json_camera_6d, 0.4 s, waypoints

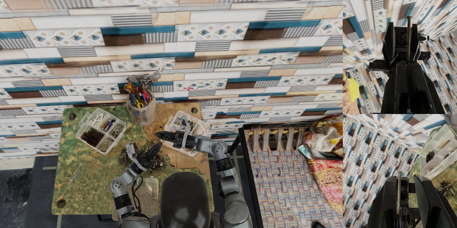R -47 76 979, -96 -22 15, 15 0 99, 18. L -42 113 971, 69 -72 -9, -15 -1 -99, 2. Camera 1095, 1 -45 -89
{"right": {"position": [-0.047, 0.076, 0.979], "rotation": [0.216, -0.976, -0.032, 0.153, 0.002, 0.988], "gripper": 0.018}, "left": {"position": [-0.042, 0.113, 0.971], "rotation": [-0.712, -0.693, 0.118, -0.151, -0.013, -0.988], "gripper": 0.002}}

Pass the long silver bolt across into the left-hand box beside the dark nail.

{"right": {"position": [-0.019, 0.074, 0.975], "rotation": [0.228, -0.972, -0.050, 0.173, -0.010, 0.985], "gripper": 0.018}, "left": {"position": [-0.057, 0.127, 0.976], "rotation": [-0.689, -0.721, 0.077, -0.078, -0.032, -0.996], "gripper": 0.000}}
